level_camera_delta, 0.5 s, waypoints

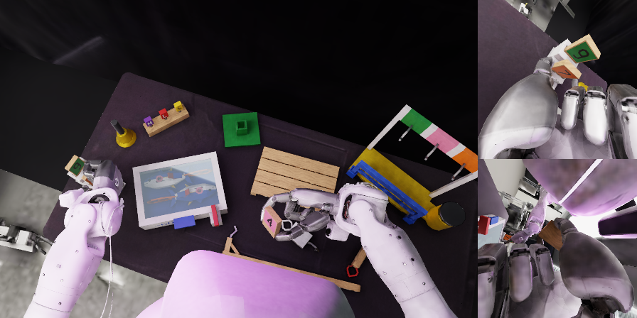R 78 807 123, -78 14 -61, 56 -28 -78, 42, tips -54 -69 198, -52 -122 198, -27 -77 97, -7 -80 91, 11 -88 81. L -407 944 289, -77 49 40, 46 1 89, 62, tips -56 59 196, -55 131 197, -27 77 97, -6 80 92, 12 87 83. Camera 1032, 0 94 34, 100 0 0

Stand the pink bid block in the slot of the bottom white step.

R500500500500500500458t500500500 L522487489500500500503t500500500i500500500
